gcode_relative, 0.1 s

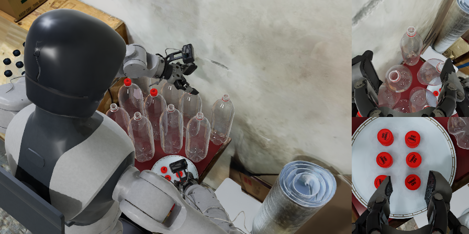R 284 -162 44, 40 60 -69, 83 -55 0, 54. L 502 -77 417, 52 -69 -50, -80 -60 0, 96. Camera -210 -459 1356, 47 31 -82, 55 -83 0

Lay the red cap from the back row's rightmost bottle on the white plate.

T1 G91 G1 X0.0 Y3.3 Z18.3 A-0.1 B0.2 C-0.1 S94.6
T2 G91 G1 X0.0 Y0.0 Z0.0 A0.0 B0.0 C0.0 S96.7
